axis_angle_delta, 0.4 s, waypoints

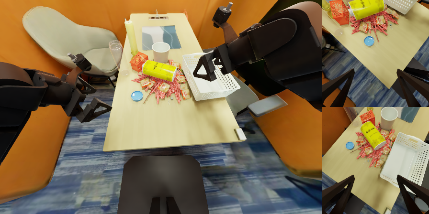R 496 -135 226, 47 33 -82, 57 -82 0, 99. L 417 216 166, 40 -41 -82, -71 -70 1, 99. Base. Camera 221 24 443, 51 -2 -86, -2 -100 1

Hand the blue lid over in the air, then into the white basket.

right position: 0.0 0.0 0.0; rotation: 0.74 -0.62 -0.26 0.1
left position: 0.0 0.0 0.0; gripper: 9.9
base: 1.9 -0.3 0.4
